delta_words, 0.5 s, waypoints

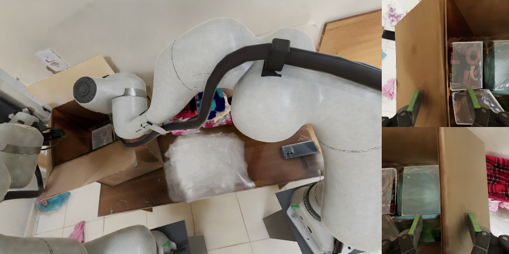R -380 619 457, -15 89 43, 94 -1 35, 73. L -701 619 348, -18 89 42, 93 1 38, 72. Camera 1003, -16 86 48, 98 18 0

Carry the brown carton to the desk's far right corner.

R left 9 down 5 away 5 tipaway 2 tipleft 1 close 73 L right 2 near 2 tipaway 1 close 72
